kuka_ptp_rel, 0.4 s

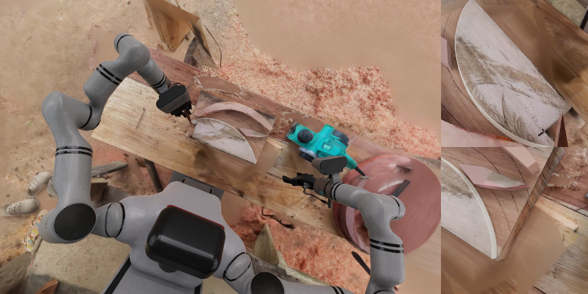R joints 35 44 -132 -86 -65 -77 162, 245 -320 164, -14 26 -95, 47 -83 -30, 62. L joints -52 -86 110 52 89 97 -75, 310 158 126, -28 -41 -87, -82 57 0, 18. Camera 313 14 908, -9 -4 -99, 39 -92 0

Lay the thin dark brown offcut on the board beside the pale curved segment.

R: GRIP(62.5)
L: PTP_REL {A1 0.81, A2 -2.69, A3 -3.60, A4 2.67, A5 4.98, A6 -1.24, A7 -6.45}
L: GRIP(0.0)
